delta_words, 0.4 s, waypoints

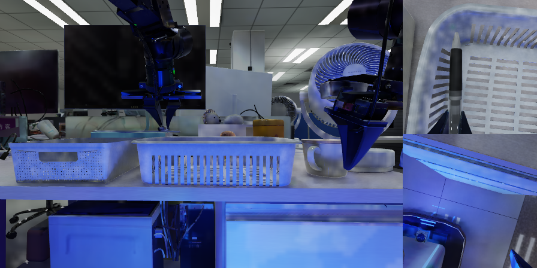R 225 40 284, -8 94 34, 97 1 23, 86. L -85 -10 525, -2 87 49, 100 0 3, 9. Camera 103, 0 2 100, 100 0 0

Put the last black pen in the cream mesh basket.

R right 0 tipaway 0 open 1 L left 164 down 12 away 16 cw 3 close 9
